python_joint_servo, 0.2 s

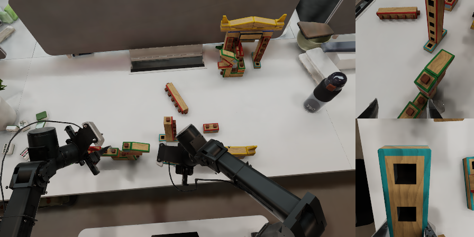R joints 39 94 72 -43 -13 -39, 276 -28 112, 16 43 -89, 98 -17 10, 31. L joints 0 70 63 -42 35 48, 322 206 221, 52 -58 -62, -82 -54 -18, 43. Camera 39 -28 903, 46 -1 -89, -7 -100 -2
right.servo_j([0.688, 1.635, 1.258, -0.755, -0.230, -0.688])
right.gripper.move(0.031)
left.servo_j([-0.001, 1.215, 1.105, -0.729, 0.606, 0.837])
left.gripper.move(0.043)

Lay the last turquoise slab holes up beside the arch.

right.servo_j([0.832, 1.920, 1.484, -1.036, -0.043, -0.632])
right.gripper.move(0.020)
left.servo_j([0.001, 1.221, 1.102, -0.728, 0.583, 0.837])
left.gripper.move(0.045)
